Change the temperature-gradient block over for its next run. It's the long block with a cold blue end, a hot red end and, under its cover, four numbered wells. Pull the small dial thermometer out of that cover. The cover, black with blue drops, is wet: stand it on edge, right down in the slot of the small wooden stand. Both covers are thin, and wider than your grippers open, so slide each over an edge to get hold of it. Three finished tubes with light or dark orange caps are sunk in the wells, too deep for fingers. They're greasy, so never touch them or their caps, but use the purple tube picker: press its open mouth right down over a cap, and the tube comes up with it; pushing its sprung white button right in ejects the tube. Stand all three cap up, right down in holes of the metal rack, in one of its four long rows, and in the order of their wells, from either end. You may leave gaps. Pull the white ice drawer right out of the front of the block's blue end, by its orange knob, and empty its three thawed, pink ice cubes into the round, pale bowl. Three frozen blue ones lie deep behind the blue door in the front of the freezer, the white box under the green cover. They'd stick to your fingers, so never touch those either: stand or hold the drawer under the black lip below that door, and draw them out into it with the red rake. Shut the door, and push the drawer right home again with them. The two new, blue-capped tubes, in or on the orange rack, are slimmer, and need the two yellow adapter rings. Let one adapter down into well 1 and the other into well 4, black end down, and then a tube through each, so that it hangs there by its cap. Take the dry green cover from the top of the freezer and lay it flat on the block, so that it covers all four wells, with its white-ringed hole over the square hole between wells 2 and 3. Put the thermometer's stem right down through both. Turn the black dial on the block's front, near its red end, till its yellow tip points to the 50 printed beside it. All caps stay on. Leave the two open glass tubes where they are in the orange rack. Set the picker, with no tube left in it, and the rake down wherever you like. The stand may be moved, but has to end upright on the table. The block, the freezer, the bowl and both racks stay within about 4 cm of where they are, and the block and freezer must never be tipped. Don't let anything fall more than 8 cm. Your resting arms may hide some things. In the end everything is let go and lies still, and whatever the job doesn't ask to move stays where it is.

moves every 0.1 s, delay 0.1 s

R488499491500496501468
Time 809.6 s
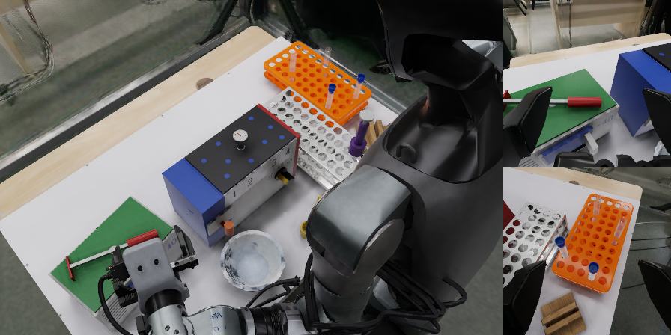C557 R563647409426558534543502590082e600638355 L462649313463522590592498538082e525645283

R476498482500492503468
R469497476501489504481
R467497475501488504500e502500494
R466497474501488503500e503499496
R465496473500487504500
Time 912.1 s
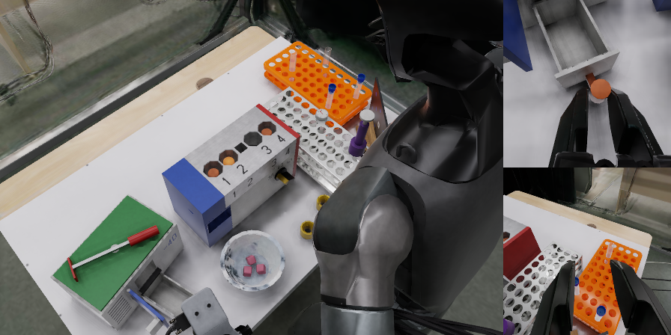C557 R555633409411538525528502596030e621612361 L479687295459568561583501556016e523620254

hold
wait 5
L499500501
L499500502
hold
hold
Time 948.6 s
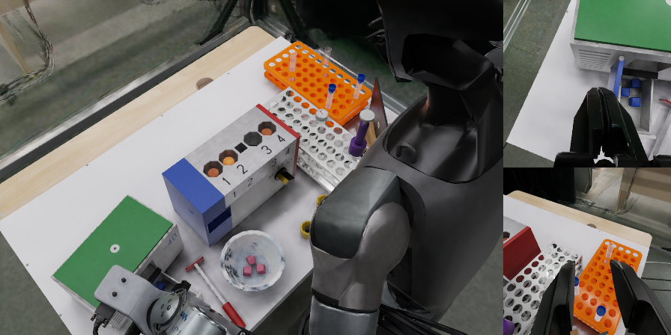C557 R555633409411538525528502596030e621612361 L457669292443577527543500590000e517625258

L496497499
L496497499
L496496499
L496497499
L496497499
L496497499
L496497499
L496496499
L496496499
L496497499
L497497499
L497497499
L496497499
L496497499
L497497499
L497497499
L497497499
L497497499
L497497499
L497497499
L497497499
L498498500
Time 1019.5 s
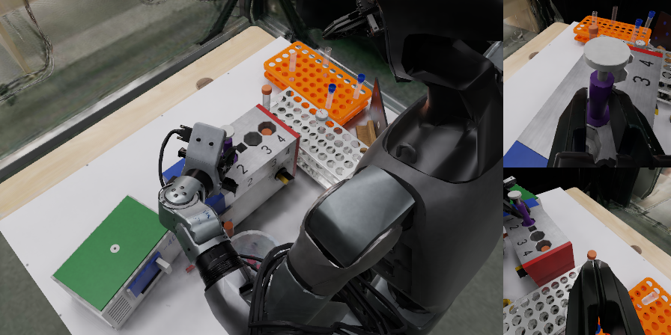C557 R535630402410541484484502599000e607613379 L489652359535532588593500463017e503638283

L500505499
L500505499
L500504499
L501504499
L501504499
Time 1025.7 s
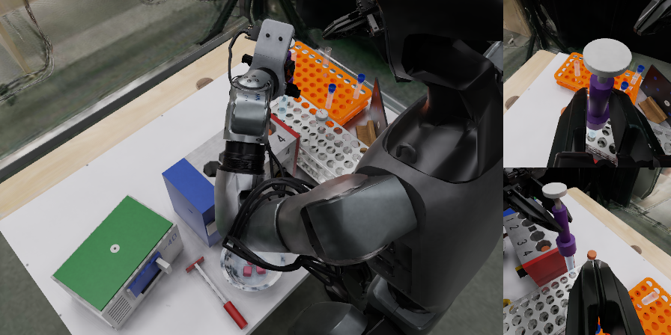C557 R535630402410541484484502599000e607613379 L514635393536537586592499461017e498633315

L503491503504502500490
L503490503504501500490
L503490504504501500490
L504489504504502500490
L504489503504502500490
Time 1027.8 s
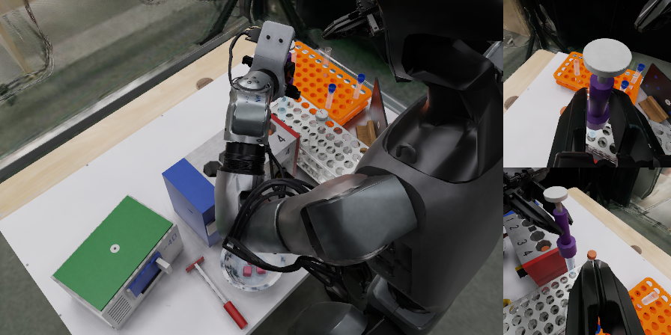C557 R535630402410541484484502599000e607613379 L515636393537537585592499461017e498633315

L503490503503501500490
L503489504504502499490
L503488504504502499490
L504488504504502499490
L504488504504501500490
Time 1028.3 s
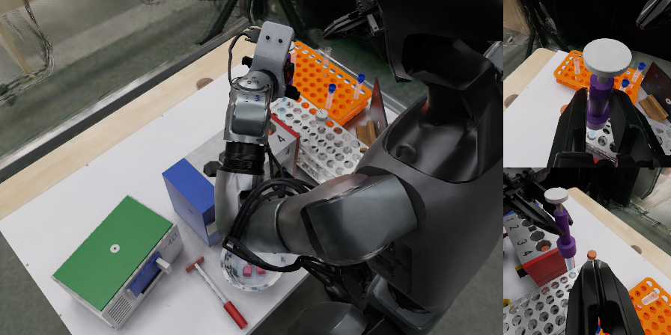C557 R535630402410541484484502599000e607613379 L514636393536538585592499461017e498633315

L504488504504501500490
L503488504504502500490
L504488504505502500490
L504487504505502499490
L504488504504502499490
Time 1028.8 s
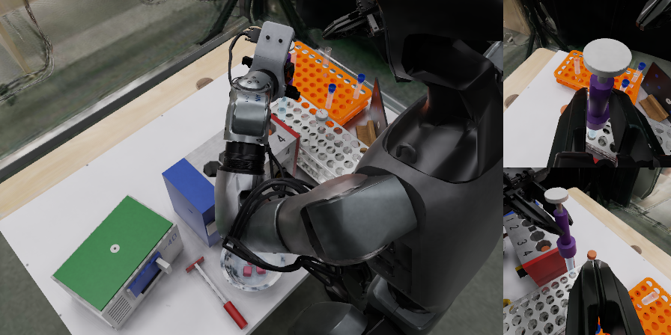C557 R535630402410541484484502599000e607613379 L514636393536537585592499461017e498633315

L504489503504502499490
L503489503504501500490
L503489503504501500490
L503489503504501500490
L503489503504502499490
L503490503503502499490
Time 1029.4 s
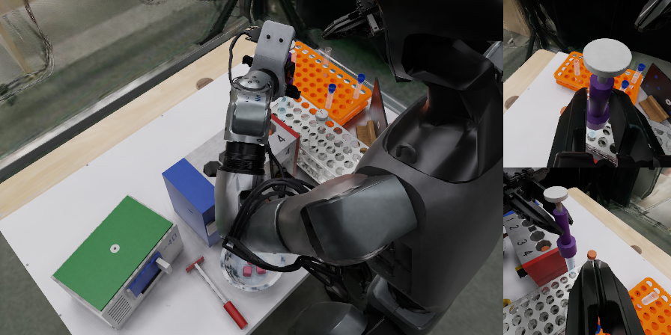C557 R535630402410541484484502599000e607613379 L515636393537537585592499461017e498633315

L503490503503501499490
L502491503503501500490
L502492503
L502491503503501500490
L502491503503501499490
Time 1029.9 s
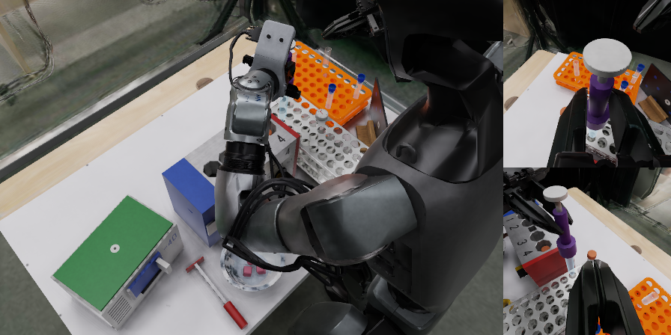C557 R535630402410541484484502599000e607613379 L515635393537537585592499461017e498633315

L502491503503501499490
L502491503503501499490
R495499495 L502492504501501500490
R490499490 L502494505500501501490
R486499485 L501498505498501502490
R484499483 L501501504496500502490
R484500483 L502504503497501502490
R484500482 L502506502
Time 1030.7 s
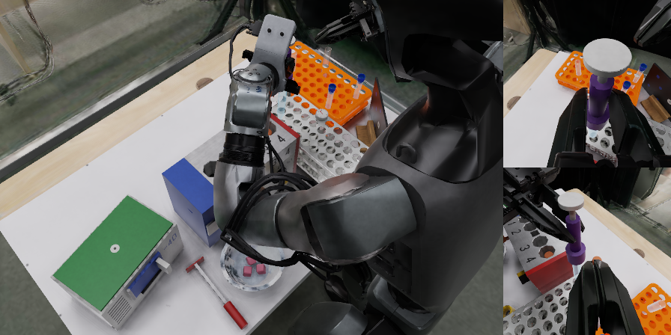C557 R531629398410541485484501599000e607613379 L515635394536540584592500461017e497632317

R485500482 L502508501
R485500482 L501509501
R490501488 L500512501
R495501493 L500512501
R498501497 L501509501
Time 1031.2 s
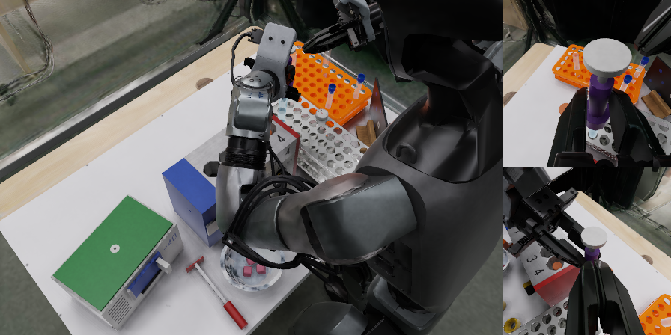C557 R525629392410541485484501599000e605614380 L515640394536541584592499460017e498633316

R498500497 L501506500
R499500498 L501505500
R499500498 L501506500
R499500498 L501506501
R499500498 L501506501
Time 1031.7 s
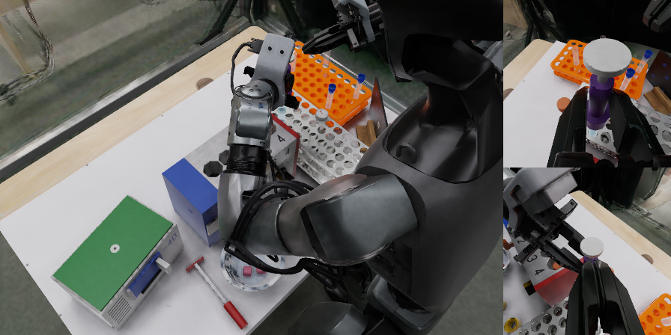C557 R525629392410542485484502599000e605614380 L515644394536541584592500460017e499634314

R499500498 L501505500
R499500498 L501502500
R499500498
L502498501
L501498501
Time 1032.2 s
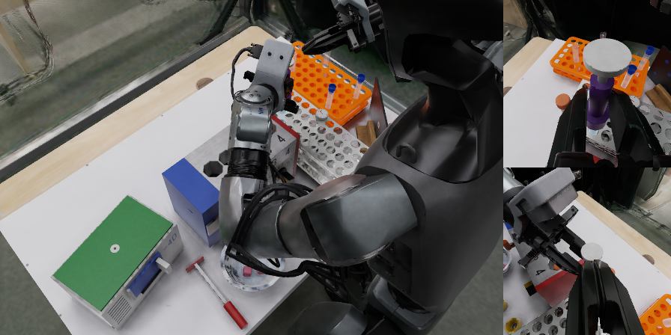C557 R525629392410541484484502599000e604614380 L515646394536541584592500460017e499635313

hold
L501499501
L501499501
L501498501
L501498501
L501498501
L501498501
L501498501
L501498501
L501498501
L501498501
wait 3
R491503499
R482506499
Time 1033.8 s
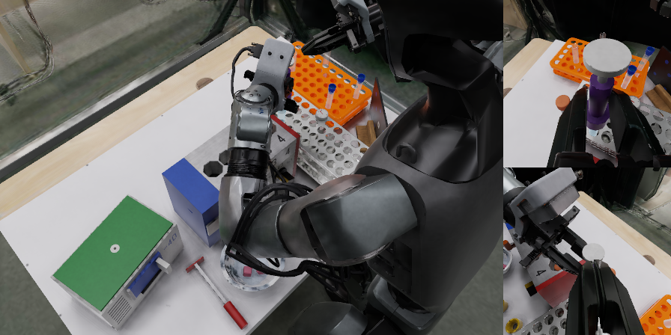C557 R524629391410541484483502599000e604615380 L515646394537541584592500460017e499635313

R482510500
R488515503501502498500
R496518503501502497500
R499516503
R501514503
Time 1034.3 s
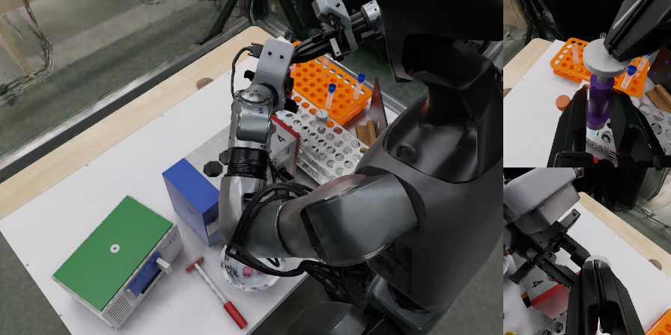C557 R518633390410541483483503599000e599618381 L515646394537541584592500460017e499635313

R502517503
R503519502
R504519503
R504514502
R503509502
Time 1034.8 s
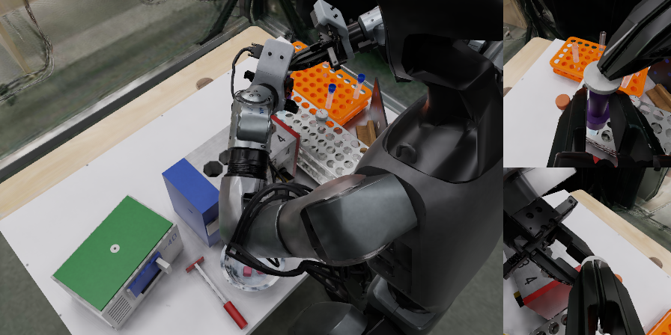C557 R518638391410540484484502599000e599620380 L515646394536541584592500460017e499635313

R502494501
R502479501
R512475502
R521477502
R532488503
